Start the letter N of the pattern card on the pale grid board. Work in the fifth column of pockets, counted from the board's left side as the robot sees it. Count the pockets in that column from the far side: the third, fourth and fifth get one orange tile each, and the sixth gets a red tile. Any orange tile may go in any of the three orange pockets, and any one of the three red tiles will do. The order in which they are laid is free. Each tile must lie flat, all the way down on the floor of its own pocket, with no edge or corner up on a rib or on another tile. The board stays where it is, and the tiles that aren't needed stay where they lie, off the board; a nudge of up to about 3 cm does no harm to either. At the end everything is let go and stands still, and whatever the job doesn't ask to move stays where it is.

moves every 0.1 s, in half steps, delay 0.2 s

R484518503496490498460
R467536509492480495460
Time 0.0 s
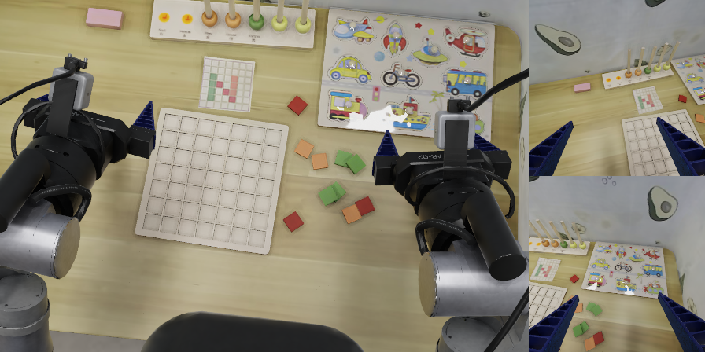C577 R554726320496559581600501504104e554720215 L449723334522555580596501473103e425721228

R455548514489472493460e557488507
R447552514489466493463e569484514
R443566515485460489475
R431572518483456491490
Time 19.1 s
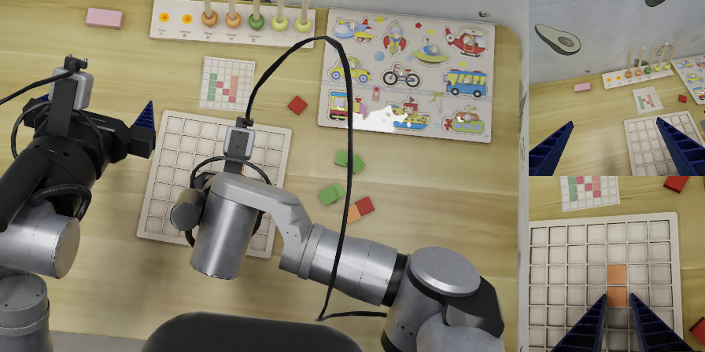C577 R487778313498589545598510484034e547701259 L449723334522555580596501473103e425721228

R545476490500526498500
R563486485498536498500
R573488480496542498500
R590492477496550496500
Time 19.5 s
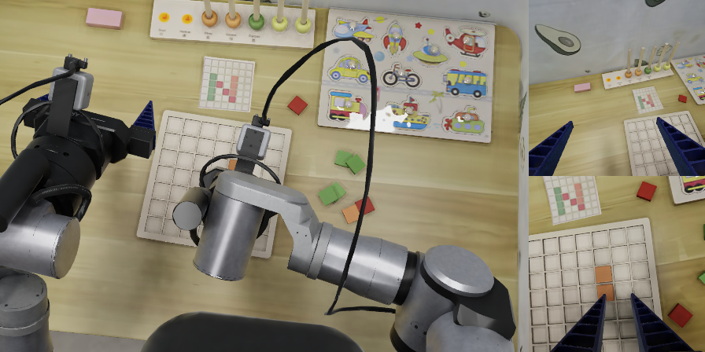C577 R494773312505589545595509471034e550701259 L449723334522555580596501473103e425721228

R596496474496554496500e535500491
R604502473494558496500e537498491
R604502475494556496500
R592508474494550496500
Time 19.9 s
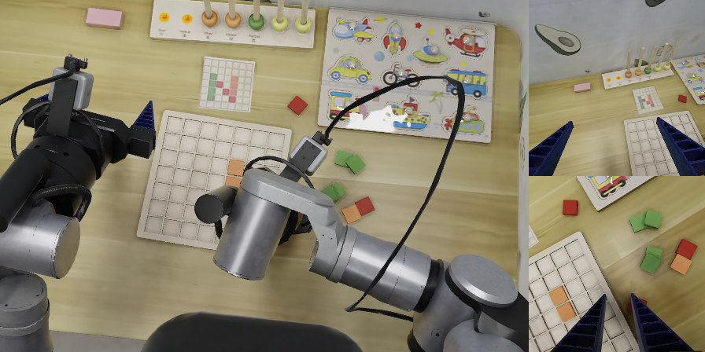C577 R513771307522590536578506437034e556702256 L449723334522555580596501473103e425721228

R582512477496546496500
R567518481496540496500
R557522485496534496500
R531520491498518498500e514490505
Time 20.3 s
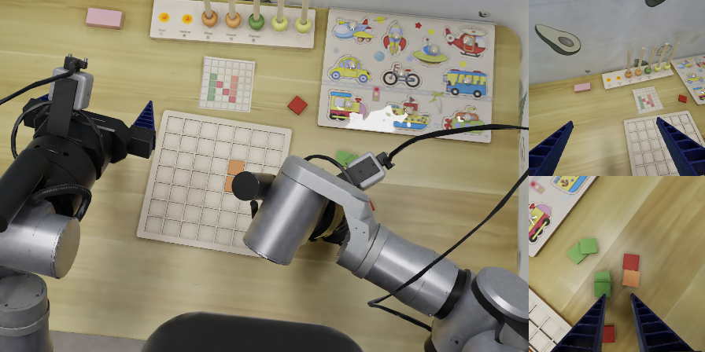C577 R531773302535591523551502414034e562703253 L449723334522555580596501473103e425721228

R512516497e515486509
R502506504
hold
hold
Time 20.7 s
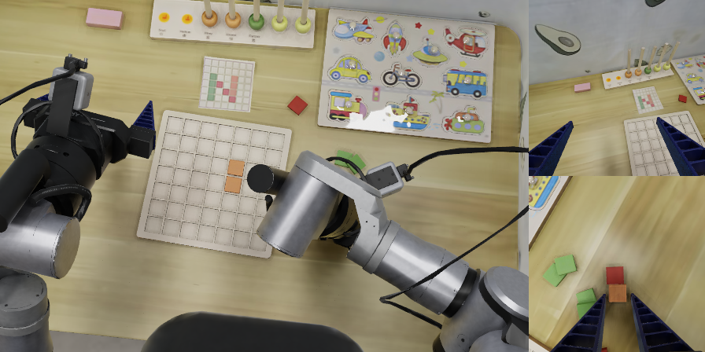C577 R536777301538591517541500409034e564702253 L449723334522555580596501473103e425721228

hold
R504510502500502500500
R506522504500506500500
R504520502
R498516496
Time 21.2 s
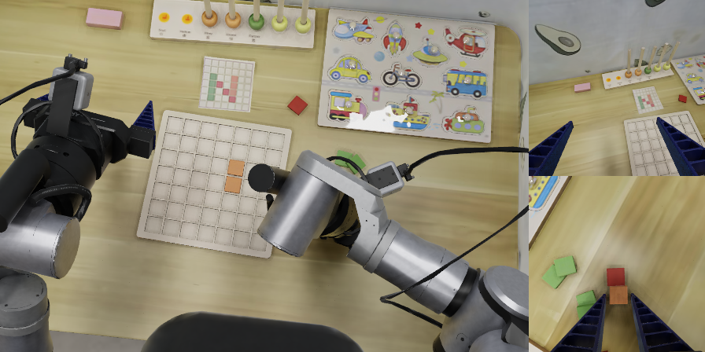C577 R536778302539591517540500408034e563702254 L449723334522555580596501473103e425721228

R498508496e504494506
R498504496e504492506
R502498504
hold
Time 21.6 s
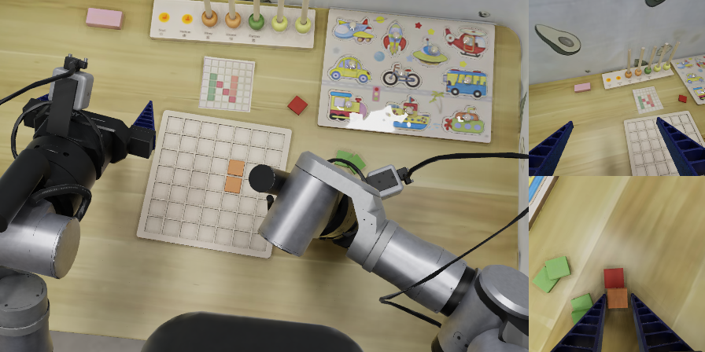C577 R537781301539591516538500408034e563702254 L449723334522555580596501473103e425721228

hold
R500500500500500500482
R500500500500500500482
R500500500500500500491
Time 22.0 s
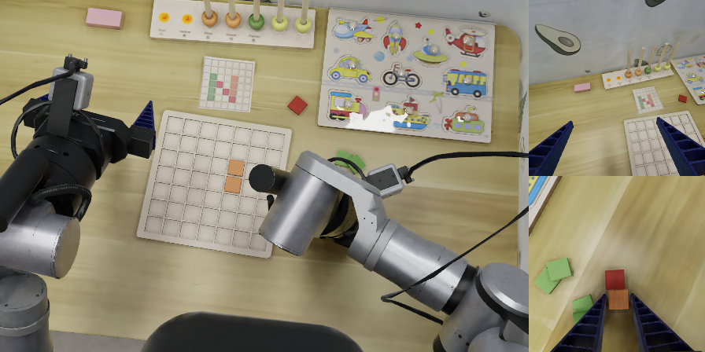C577 R537781301539591516538500408030e563701254 L449723334522555580596501473103e425721228

R500500500500500500493
R500500500500500500493
R500500500500500500493
R496482500
R494464500
R472464506504486502490
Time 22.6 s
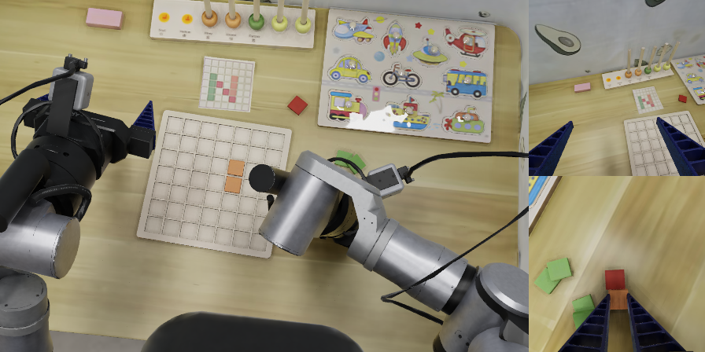C577 R537780301539591516538500408024e563701254 L449723334522555580596501473103e425721228

R454476508506474500490
R434484507508462499490e486484521
R420484508508456499490e480482526
R407486514510448499490
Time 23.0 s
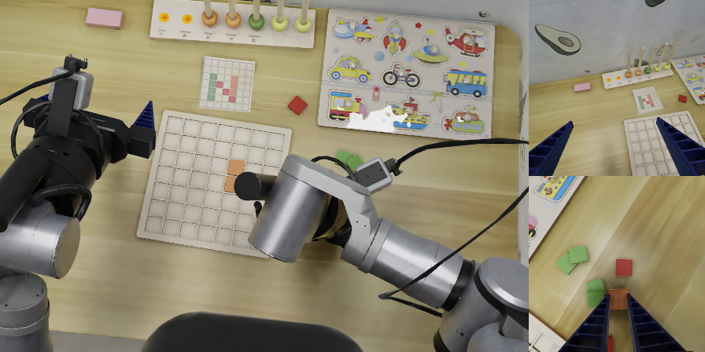C577 R530774302537590524550502413024e562700256 L449723334522555580596501473103e425721228

R393490513512442499490
R389496511512440499490
R389500511512440499490
R402504510510448499490
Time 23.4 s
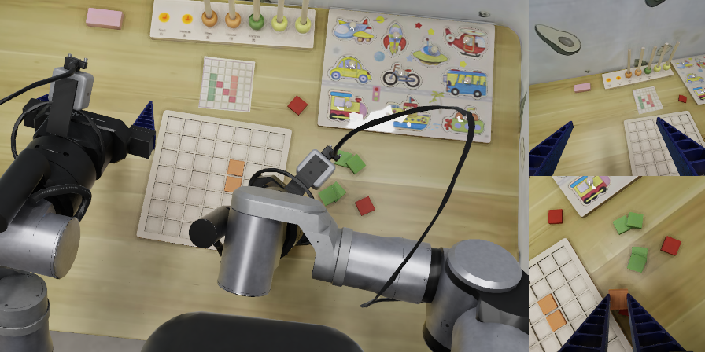C577 R510772305524587542579508439024e556697260 L449723334522555580596501473103e425721228

R414508509508454499490
R432514508508462499490
R444518505508468499490
R470520502504482498490
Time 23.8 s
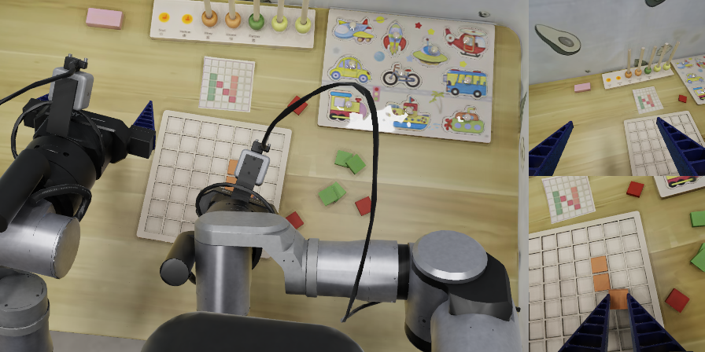C577 R491773307506584554596511473024e549696263 L449723334522555580596501473103e425721228

R492518501
R500512500
R498510496
R496506496
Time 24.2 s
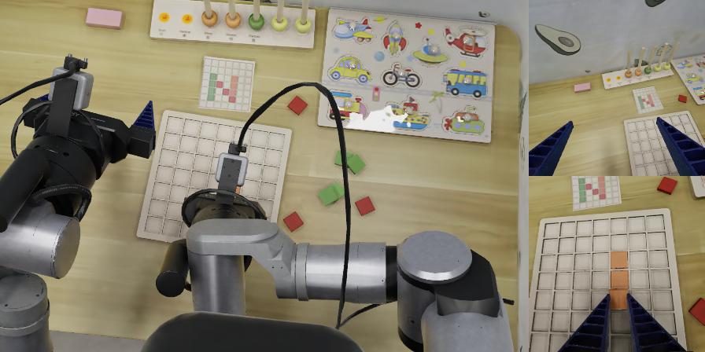C577 R486777308501582557598510484024e547697262 L449723334522555580596501473103e425721228

R498504498
hold
R498500496
R498500496
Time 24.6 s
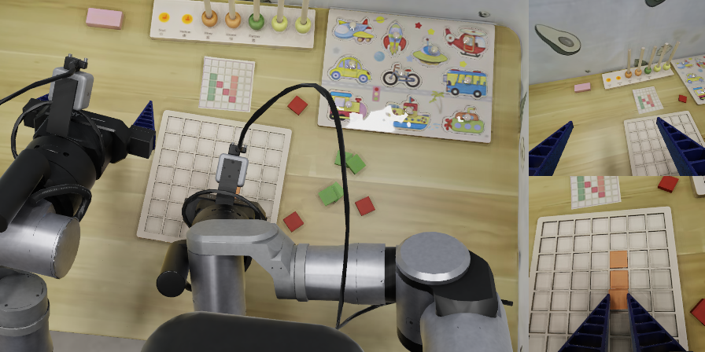C577 R486778308501582557598510484024e546697262 L449723334522555580596501473103e425721228

R498500496
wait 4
R500504500
R500506500
R500506498
R500502496
R502502496
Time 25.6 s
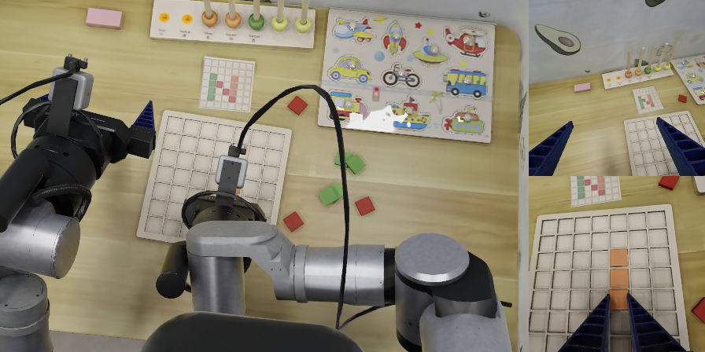C577 R485778308501582557598510484024e546698262 L449723334522555580596501473103e425721228

R504502496
R508502497
R508500499
R506500500
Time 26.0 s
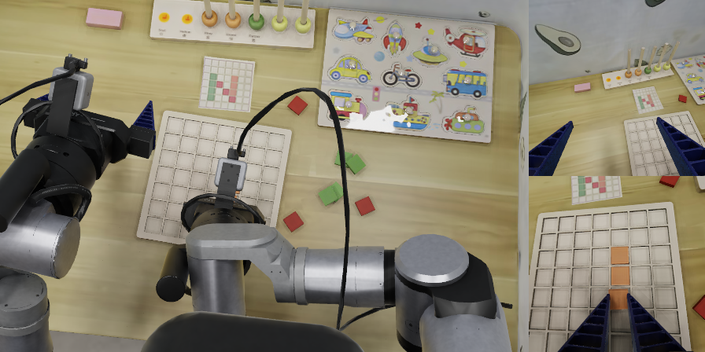C577 R485778307500582557598511484024e546698262 L449723334522555580596501473103e425721228

R504502500
R504502502
R504502502
R504502502
R504500502
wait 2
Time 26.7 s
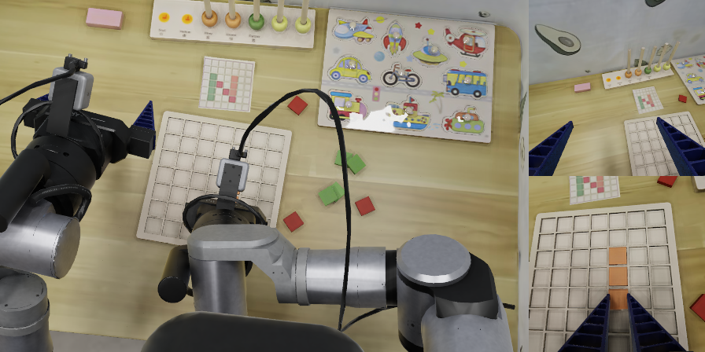C577 R486779307501582557598510484024e547698262 L449723334522555580596501473103e425721228

hold
hold
R500500498
R502500496
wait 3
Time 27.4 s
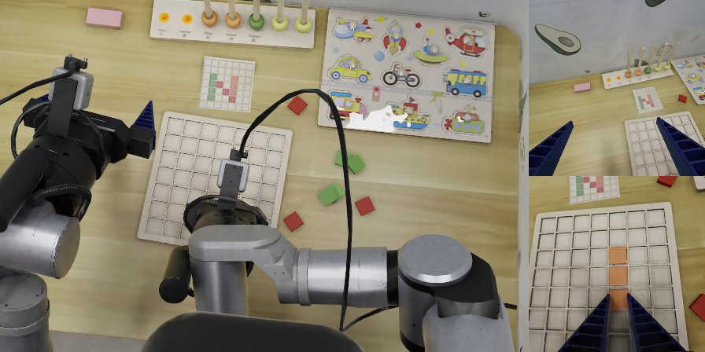C577 R486778307500582557598510485024e547698262 L449723334522555580596501473103e425721228

hold
R502500500500502500514
R500500500500502500510
R498500500500502500506
hold
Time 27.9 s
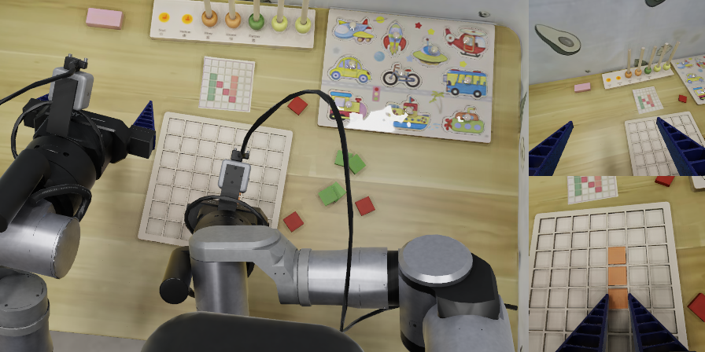C577 R486779306501582557598510484030e547698262 L449723334522555580596501473103e425721228

hold
hold
R502482500
R506464498
R522462496498516500500
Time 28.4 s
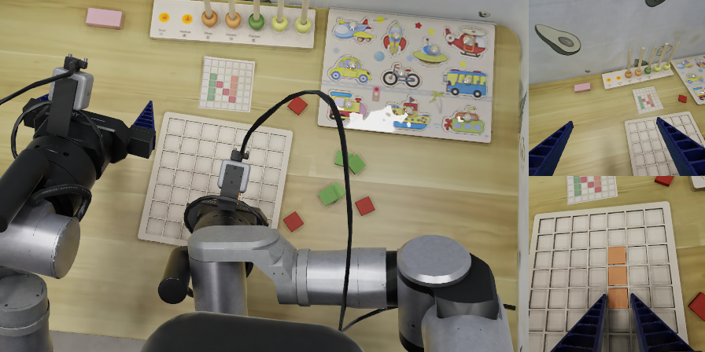C577 R486778306501582557598510483034e547698262 L449723334522555580596501473103e425721228

R537472491496534498500
R557482485496552496500
R568490476494562495500
R574502474492566495500
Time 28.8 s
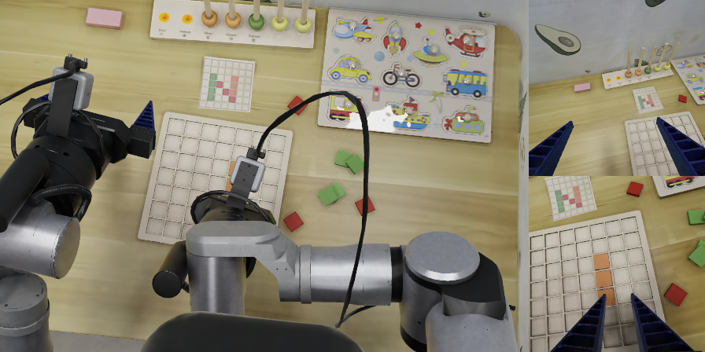C577 R493772305513583554593509465034e548697262 L449723334522555580596501473103e425721228

R574510474492566497500
R561522479492556497500
R545528484494546496500e487494507
R521522490496524496500e491484515
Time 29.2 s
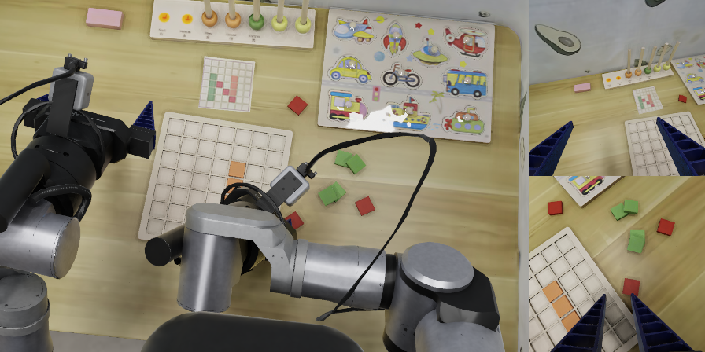C577 R508772300537585537567503426034e545700260 L449723334522555580596501473103e425721228

R506512505
R498506504
hold
hold
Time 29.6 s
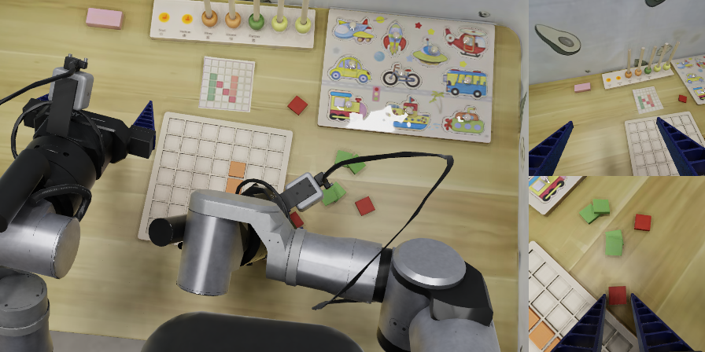C577 R512777298544585529555500417034e543699261 L449723334522555580596501473103e425721228

hold
R500510502
R502520504
R502520500
R502516498e501488512
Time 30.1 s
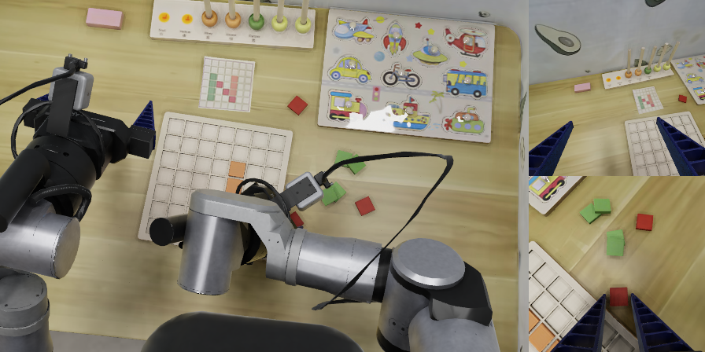C577 R512778299544585529555500417034e543699261 L449723334522555580596501473103e425721228

R500508498e501486512
R505498508
R504500502
hold
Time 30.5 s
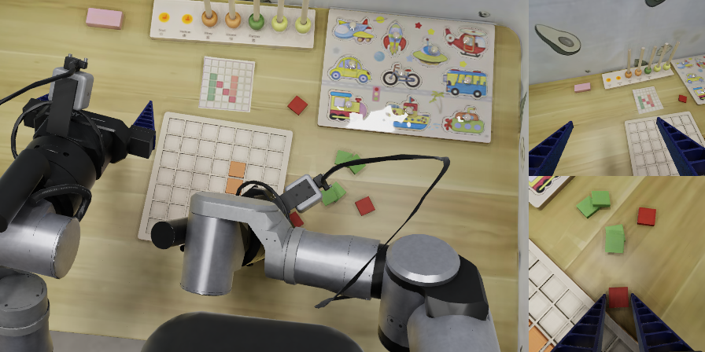C577 R512780298544585529555500417034e543698262 L449723334522555580596501473103e425721228

hold
R502500502502498500482
R500500500502498500482
R500500498500500500491
R500500498500500500493
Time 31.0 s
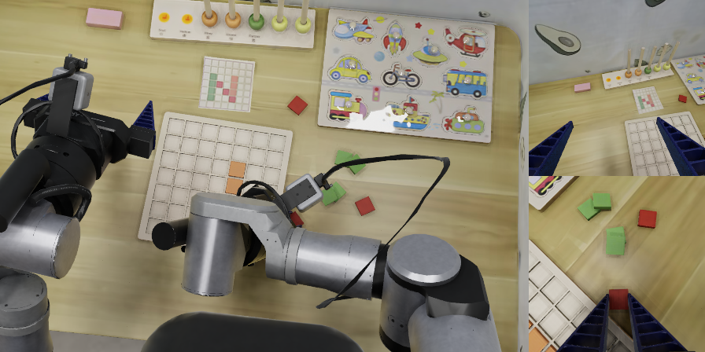C577 R512780299544585530556500417025e543698262 L449723334522555580596501473103e425721228

R500500500500500500493
R500500500500500500493
R498482500
R494464498
R474462506504482502490
R458470507508464501490e502472524
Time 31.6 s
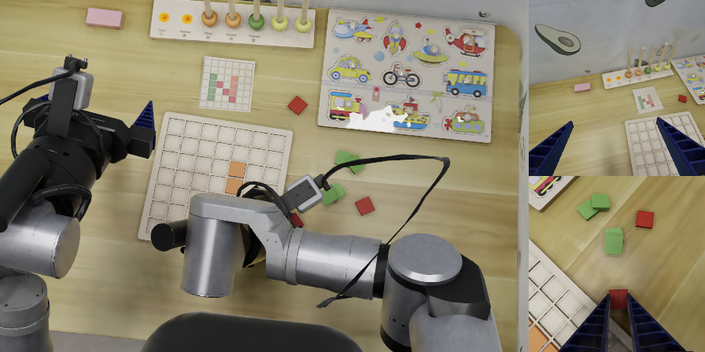C577 R512778298544585529556500417024e543697262 L449723334522555580596501473103e425721228

R438478505514448501490e494470523
R422480508518436499490
R414494503516430499490
R410502501516430501490
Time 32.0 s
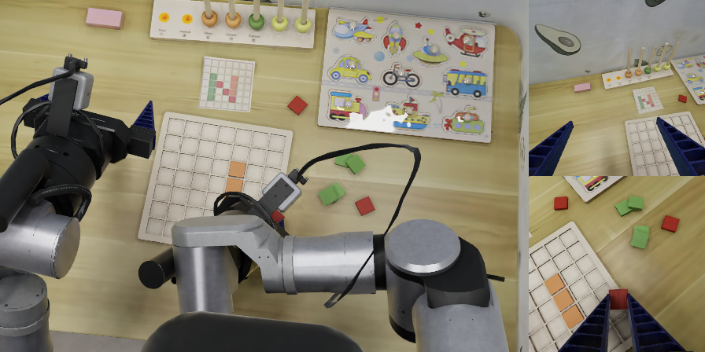C577 R502773299533582547577506436024e543693266 L449723334522555580596501473103e425721228

R432514500514444499490
R448522498510454499490
R476522500506476500490
R496518500502494500490e505522486
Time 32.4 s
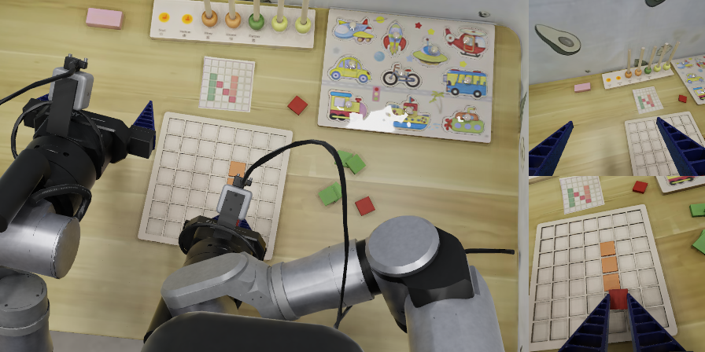C577 R486774300507576564597510477024e541692266 L449723334522555580596501473103e425721228

R498514498e507524483
R498510498
hold
hold
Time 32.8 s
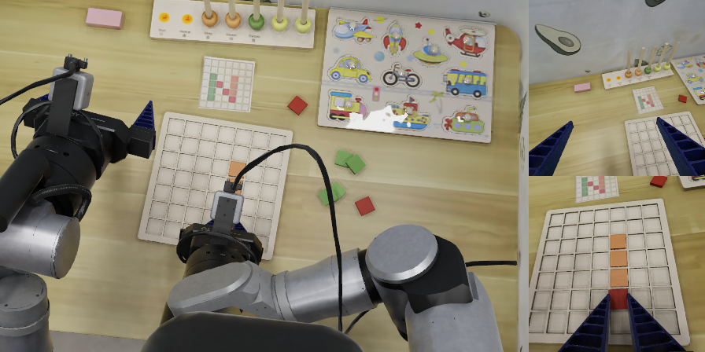C577 R485778300503575566598510484024e541694264 L449723334522555580596501473103e425721228

hold
hold
hold
hold
hold
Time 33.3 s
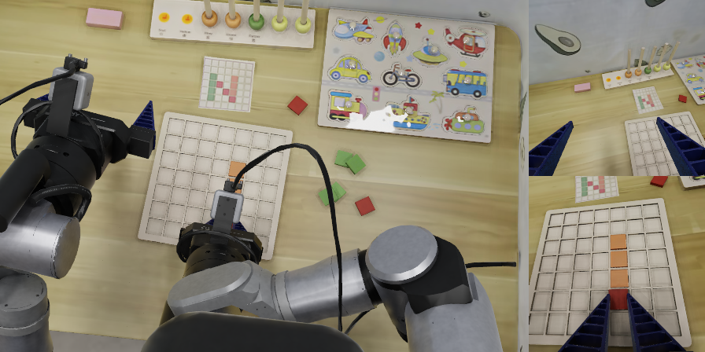C577 R484778300503575566598511484024e541695264 L449723334522555580596501473103e425721228

hold
R502502500
R502506502
R502506500
R504502498
R504500496e507512489
R506502496e509514489
R508502495
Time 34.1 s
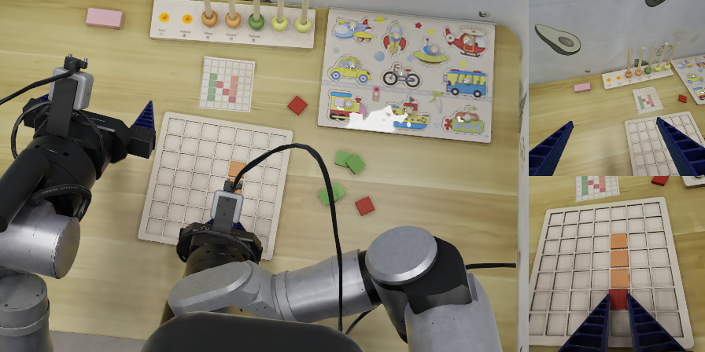C577 R484778300502575566598511484024e542695264 L449723334522555580596501473103e425721228

R508500497
R506500500
R506502500
R506502500
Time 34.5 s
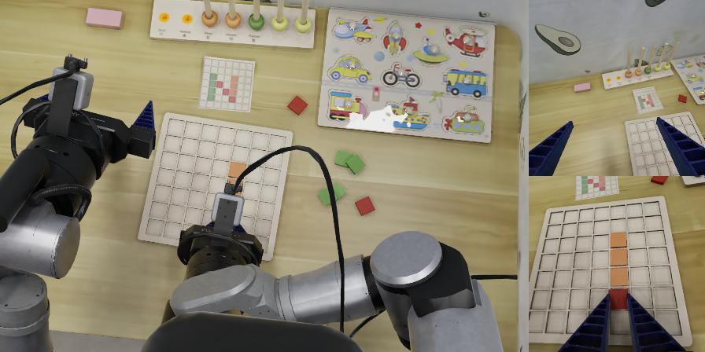C577 R484778299502575566598511484024e543697263 L449723334522555580596501473103e425721228

R504500500
hold
hold
hold
R502500500500500500514
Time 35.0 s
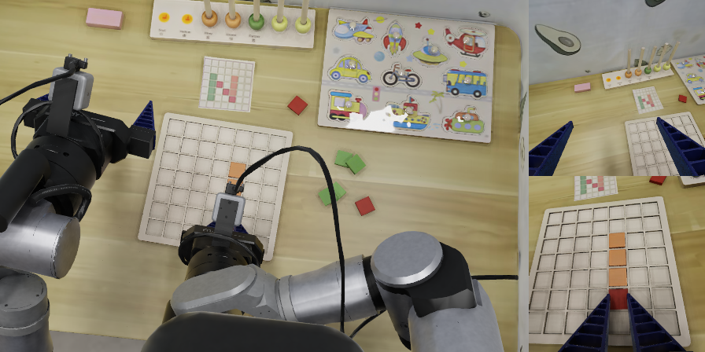C577 R485778299503575566598511484024e543697263 L449723334522555580596501473103e425721228

R502500502500500500510
R500500502500500500506
hold
hold
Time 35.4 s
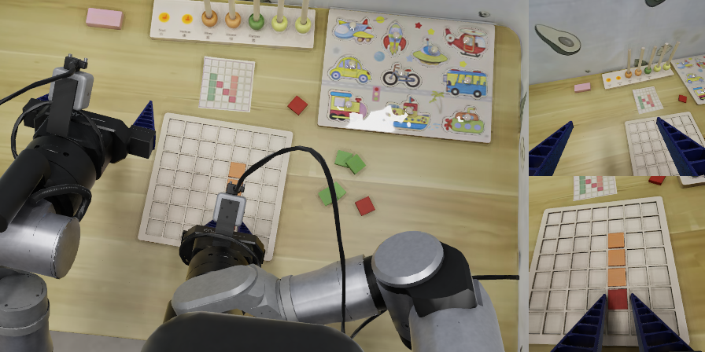C577 R485778299503575566598511484034e543697263 L449723334522555580596501473103e425721228

hold
R500482498
R504464496
R530468473502500494500
R558482447501500488500
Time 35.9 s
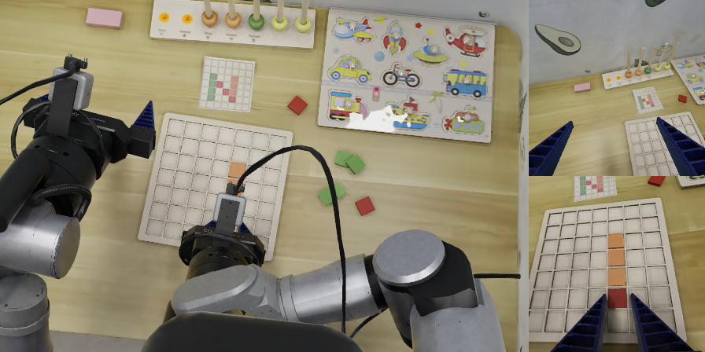C577 R486776298503575566598510484034e544696263 L449723334522555580596501473103e425721228

R567492432497500486500
R539498459497500492500e525516484
R509500485e511514487
R502500496
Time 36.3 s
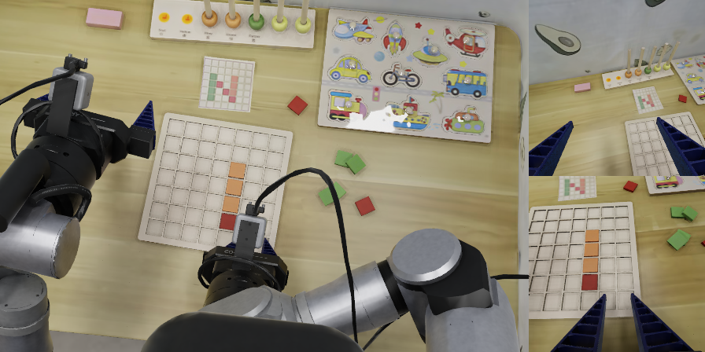C577 R496772290509575566599503484034e548696263 L449723334522555580596501473103e425721228

R502500500
hold
hold
hold
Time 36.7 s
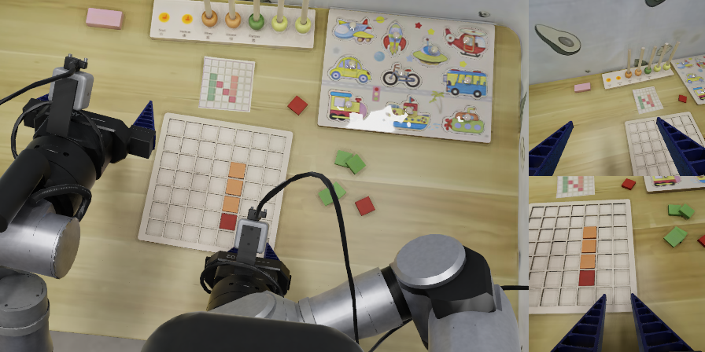C577 R496772288509575566599503484034e549697262 L449723334522555580596501473103e425721228

hold
hold
hold
hold
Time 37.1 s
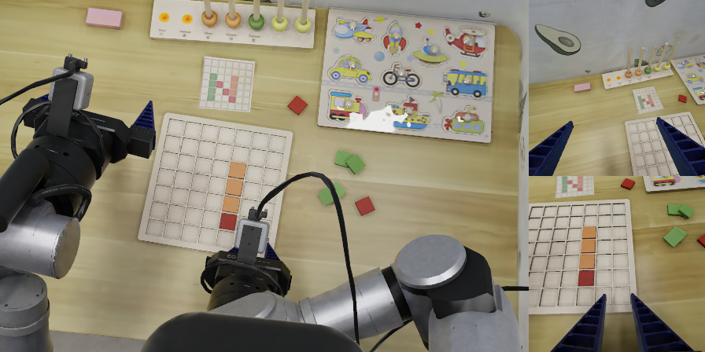C577 R496772288509575566599503484034e550697262 L449723334522555580596501473103e425721228

hold
hold
hold
hold
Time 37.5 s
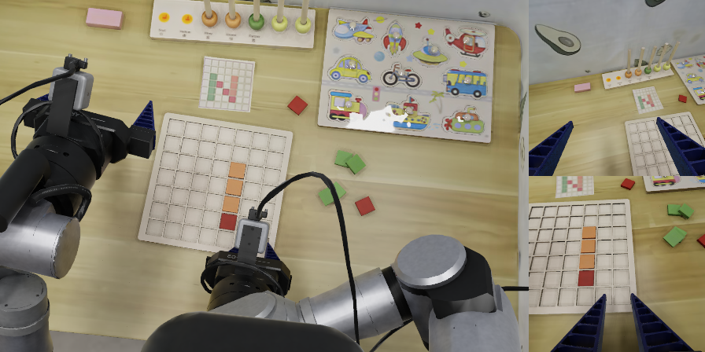C577 R496772288509575566599503484034e550697262 L449723334522555580596501473103e425721228

hold
hold
hold
hold
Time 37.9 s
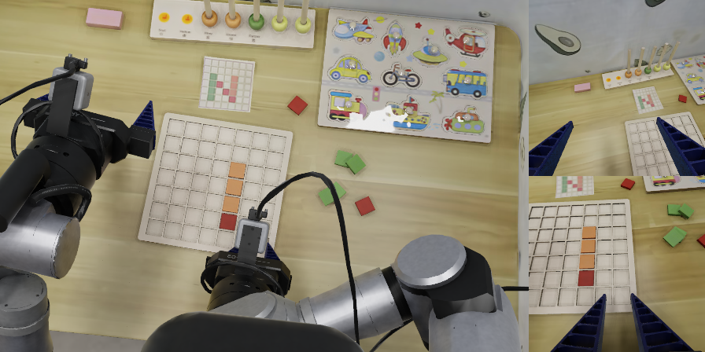C577 R496772288509575566599503484034e550697262 L449723334522555580596501473103e425721228

done
